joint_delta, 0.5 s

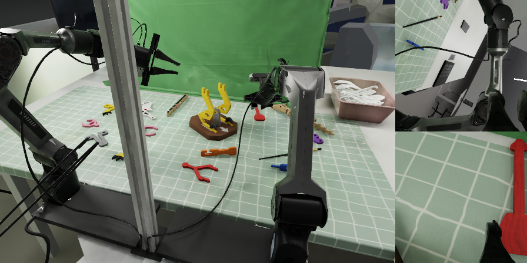R joints 8 129 -100 24 28 -30, 572 -166 66, 58 27 -77, 38 -93 -4, 36. L joints -9 71 -54 -77 59 -17, 272 66 296, 33 -89 -32, 43 -16 89, 19. Camera -390 -207 531, 81 25 -54, 29 -96 0

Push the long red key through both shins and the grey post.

R507548443400469628499 L500500500500500500501
